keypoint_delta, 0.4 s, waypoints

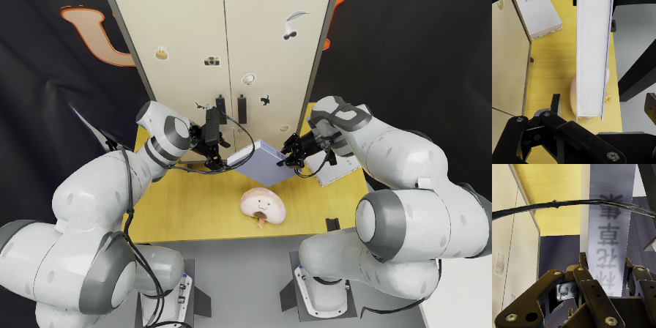R 117 906 525, -72 69 -6, 3 -5 -100, 35. L -64 867 509, 64 77 2, 5 -2 -100, 88. Camera 1313, -1 87 49, 100 1 0

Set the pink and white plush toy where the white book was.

R609553497485481460474471535 L559550504462519488470526488
